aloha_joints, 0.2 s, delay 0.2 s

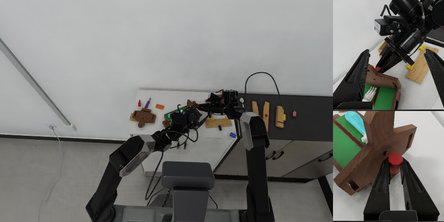R joints 8 142 -105 0 57 -36, 527 -111 74, 28 90 -33, 95 -30 0, 15. L joints -48 123 -77 -42 5 19, 410 -96 204, 72 -68 -12, -68 -67 -29, 69. Camera -84 50 927, 56 2 -83, 3 -100 0
[-0.843, 2.149, -1.342, -0.738, 0.080, 0.326, 0.65, 0.143, 2.479, -1.824, -0.008, 1.002, -0.628, 0.14]

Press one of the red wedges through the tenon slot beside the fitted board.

[-0.843, 2.149, -1.342, -0.738, 0.080, 0.326, 0.66, 0.147, 2.488, -1.802, -0.029, 0.990, -0.648, 0.00]
